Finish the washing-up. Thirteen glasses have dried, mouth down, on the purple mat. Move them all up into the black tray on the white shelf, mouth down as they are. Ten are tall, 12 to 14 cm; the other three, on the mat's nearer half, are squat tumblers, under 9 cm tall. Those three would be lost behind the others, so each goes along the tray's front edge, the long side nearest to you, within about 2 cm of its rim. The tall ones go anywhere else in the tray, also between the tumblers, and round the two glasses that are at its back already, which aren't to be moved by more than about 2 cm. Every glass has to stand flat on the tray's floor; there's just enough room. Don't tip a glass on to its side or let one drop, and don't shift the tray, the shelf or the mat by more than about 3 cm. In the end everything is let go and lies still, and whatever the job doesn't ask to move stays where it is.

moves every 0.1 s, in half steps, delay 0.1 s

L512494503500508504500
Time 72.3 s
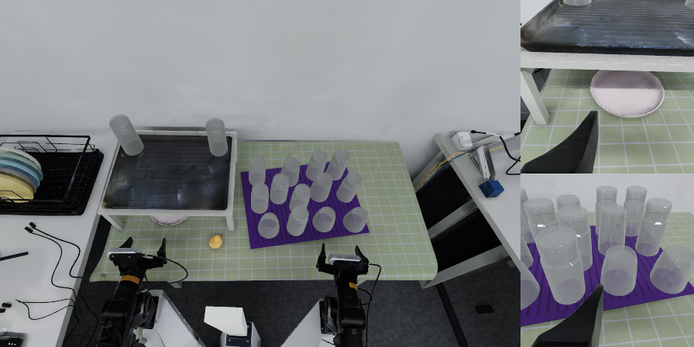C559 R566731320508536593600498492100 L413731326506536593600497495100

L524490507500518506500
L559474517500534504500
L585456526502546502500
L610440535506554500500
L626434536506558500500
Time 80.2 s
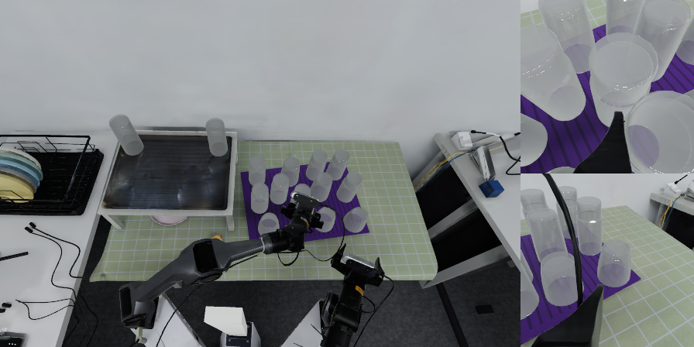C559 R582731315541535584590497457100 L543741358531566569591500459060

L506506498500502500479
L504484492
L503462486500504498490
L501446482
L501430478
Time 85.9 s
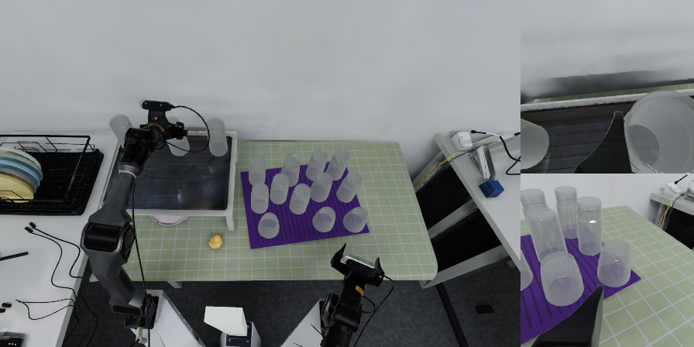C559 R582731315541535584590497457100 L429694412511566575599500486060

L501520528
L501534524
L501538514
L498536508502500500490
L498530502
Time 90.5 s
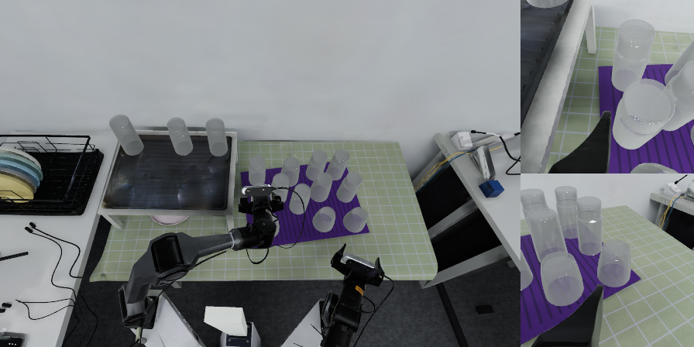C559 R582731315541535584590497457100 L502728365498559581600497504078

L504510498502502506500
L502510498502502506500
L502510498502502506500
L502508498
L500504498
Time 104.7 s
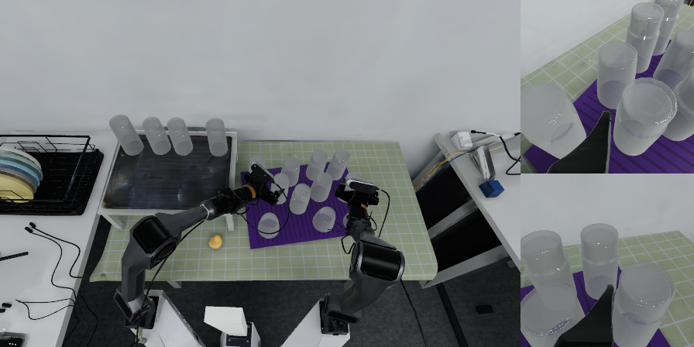C559 R590732379523538590597500475085 L516732379563554556567500426079

R506540546 L535544528
R506534540 L531540527
R503524530 L523528521
R503520522 L517518517
R501514516502498500500 L513510511
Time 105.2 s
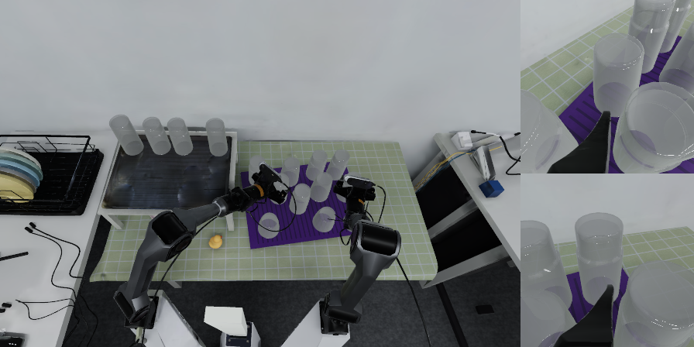C559 R592740387523538590597500475085 L523741384563554556567500425079

R501508512 L508508508
R498504506502498500460 L504504504502500498460
R496500504500498500460 L502502502500500498460
R496498502500498500468 L500500500500500500474
R496500500500498502479 L500500500500500500480
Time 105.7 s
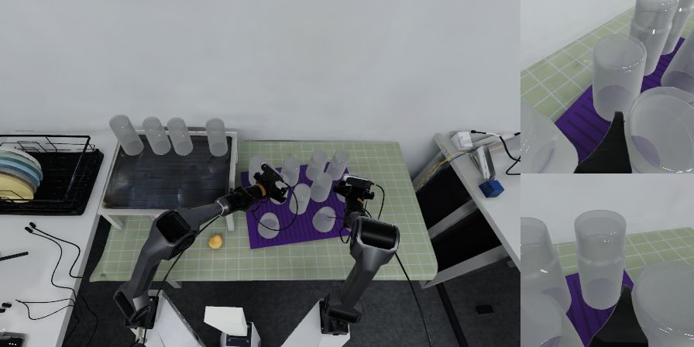C559 R592742389522537590597500476060 L524742385563553556567500425060

R498500500500498502479 L500502500500500500480
R496500500500498502479 L500500500500500500480
R498478500 L500478500
R500458500 L500456500
R502442500 L498440498
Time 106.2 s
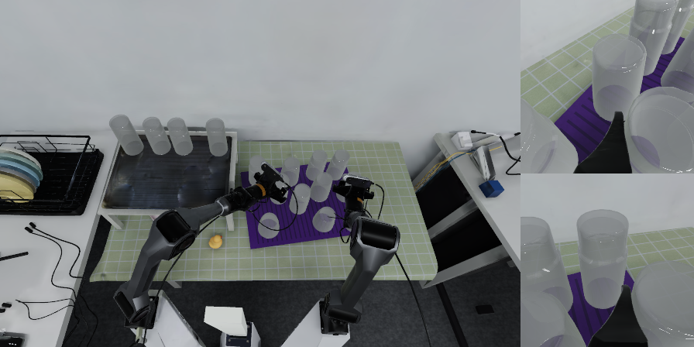C559 R591741389521539590597500477060 L524742385563554556567500425060

R504426502 L498426498
R506432506510502496490 L502428500506500494490
R508448506512502495490 L504434504508500492490
R508462506510502496490 L506442506508500492490
R506466506510502498490 L506450506508500492490
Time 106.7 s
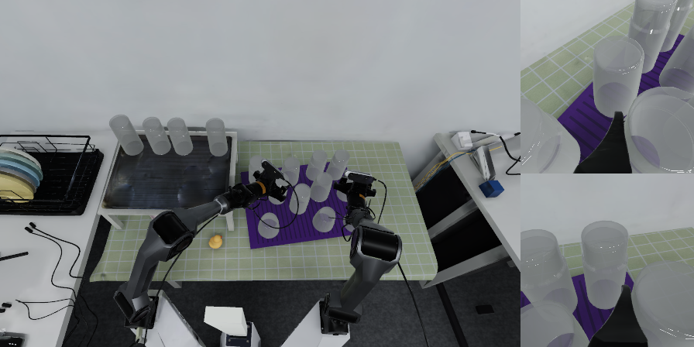C559 R591736388520541589597501477060 L523739384561557554567500425060

R506466506510502498490 L504450506508500492490
R506464506510502498490 L504452504508500492490
R506470506510500498490 L496446502506500492490
R506478506506500498490 L488446501506498494490
R498476494 L468430493
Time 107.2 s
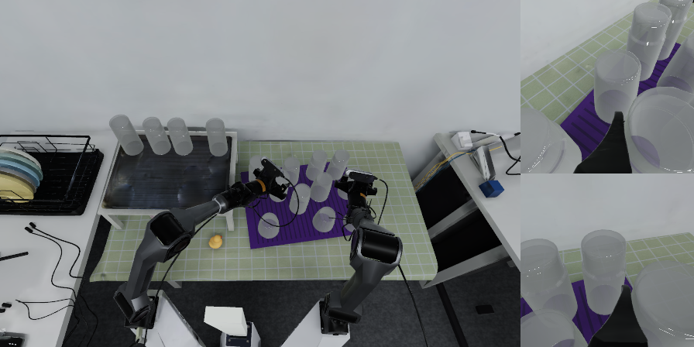C559 R591733389521539590597501477060 L523733385563554556567500425060

R489470486 L449418486500496500490
R476446461500496500490 L429404477498494502490
R465430440496494500490 L415394476496490502490
R444418422494490500490 L403394476496488502490
R426414415494486502490 L397400475496488504490
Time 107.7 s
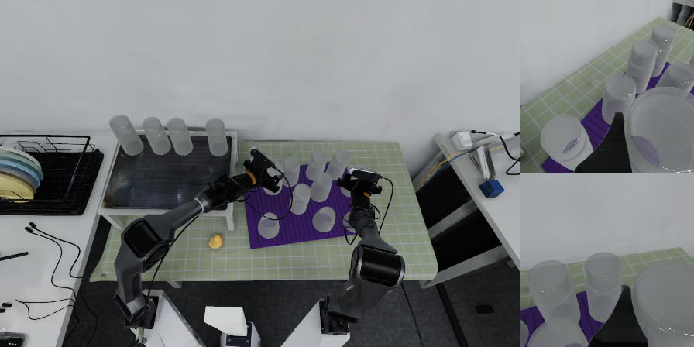C559 R589719383521534591597500477060 L514710380563552558568499427060

R400424423492476502490 L387412475496486504490
R383436431490470502490 L381422476496484504490
R366452450490462500490 L369440478494480504490
R356458463490458498490 L361454478494478504490
R349460479494454498490 L353474481494474504490
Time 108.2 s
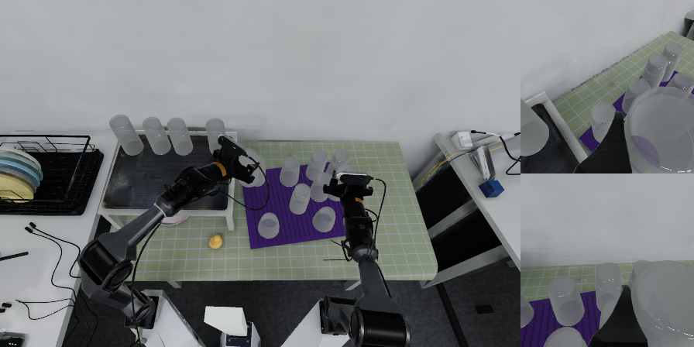C559 R566700370503535594600501497060 L491688375557551565575500434060

R345462489496452500490 L349486483494470504490
R344468497496452500490 L347500487494466504490
R342474503496452500490 L345510489494464504490
R338484512496454498490 L342520495494460502490
R339492515496456498490 L342526497494458502490
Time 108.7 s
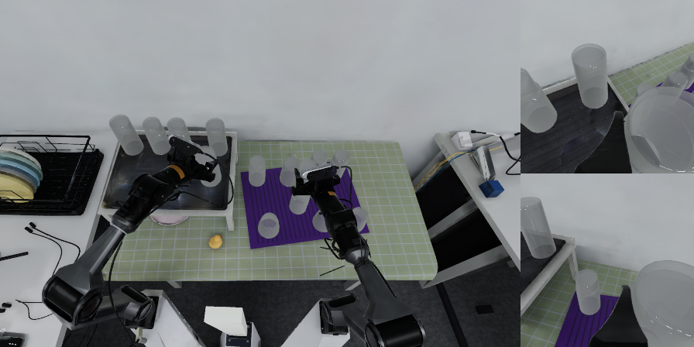C559 R533690369471535589595501531060 L460681372541551575588500452060

R339496521496462498490 L342532503494456502490
R339496525496464498490 L342536507494454502490
R339500529496468498490 L345540515494452500490
R339502531496472498490 L347544521496452500490
R342506537496476498490 L354544539498454498490
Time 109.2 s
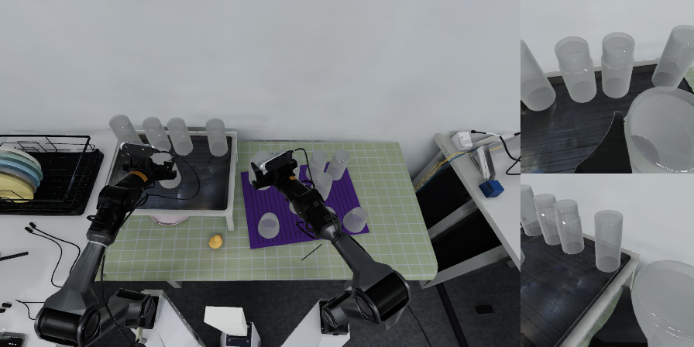C559 R499687374448535578583501556060 L426685373514553584599501483060

R344508541496480498490 L356542553500456498490
R348514549498484496490 L379542578498466498490
R350518553498490496490 L402544595498474498490
R361522563498494498490 L439532599498484498490
R369526570 L464518598502492500490
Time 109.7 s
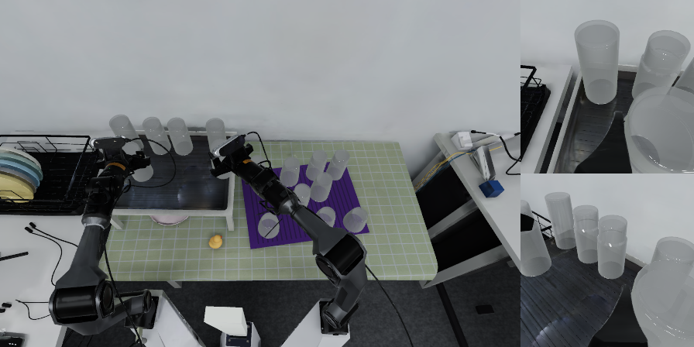C559 R466687385438535570575501566060 L401692385493554584600500509060

R399524573 L479510575
R423522570 L484508553
R452516552 L489508531
R470512533 L491508516
R485510515 L492508510
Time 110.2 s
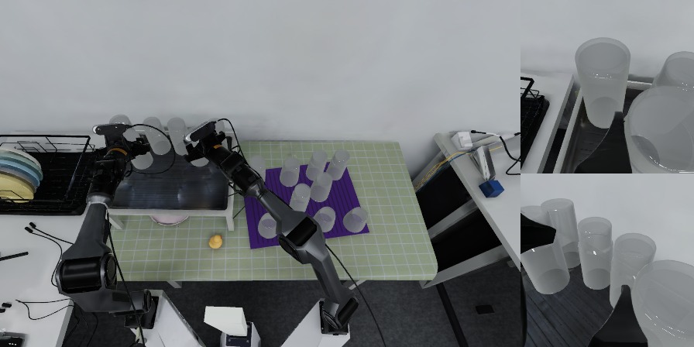C559 R447691399438535570575501566060 L399693396492554584599499510060

R494506506 L492508508
R500506502 L492508508
R500504500 L492508508
R500504500 L492508506
R502504500 L494504504
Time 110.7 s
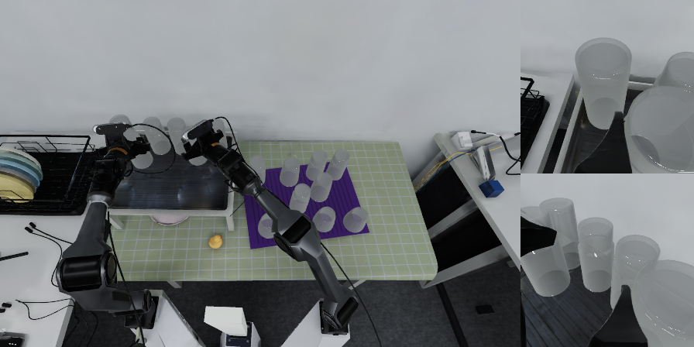C559 R446692400438536569575501567060 L398694397491554584599500511060

R500506500 L496502502
R500504500
hold
hold
hold
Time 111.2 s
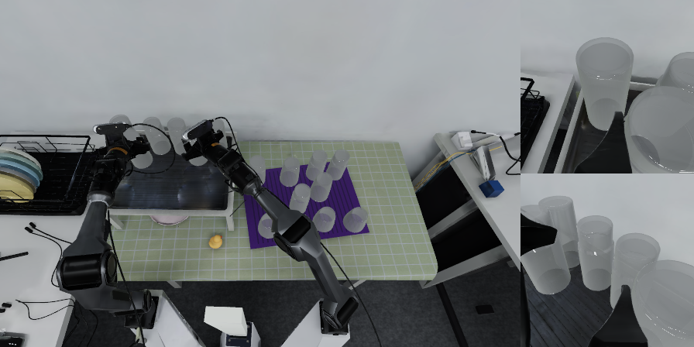C559 R446692400438537569575501567060 L398694398491553584599500511060

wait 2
R490504508 L499504512
R481510517 L495508524
R481528519 L495522526
R485546515 L497534524498500500490
R490550508 L499536514
